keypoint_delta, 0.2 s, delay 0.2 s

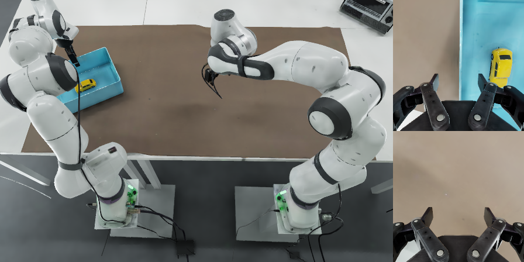R 92 985 729, 2 100 -3, 82 0 57, 87. L -616 1068 912, 3 100 -9, 45 -9 -89, 70. Camera 1152, -1 90 44, 100 1 0

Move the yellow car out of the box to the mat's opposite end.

R529501504505499482481502523 L505453494503505495491498527
